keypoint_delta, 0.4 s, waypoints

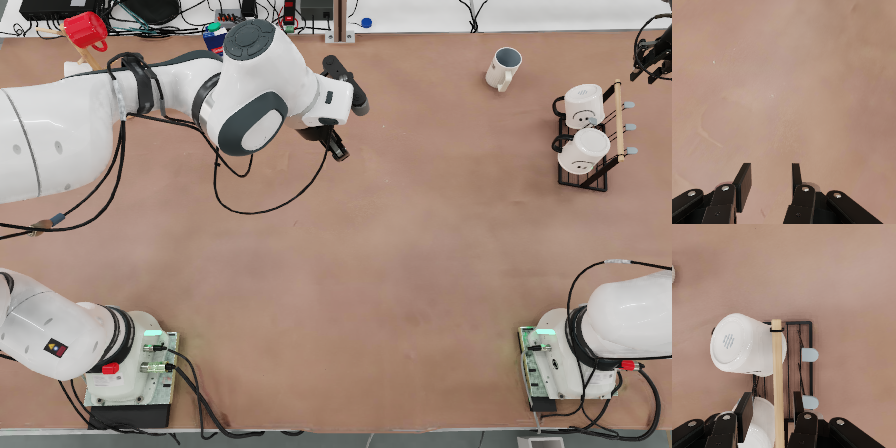R 730 774 673, 0 100 0, 98 1 -21, 37. L -1 721 445, 33 94 12, 50 -7 -86, 37. Camera 1041, -1 93 36, 100 1 0

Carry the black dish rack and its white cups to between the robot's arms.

R500500500504500499496500501 L624575471500496487537489492
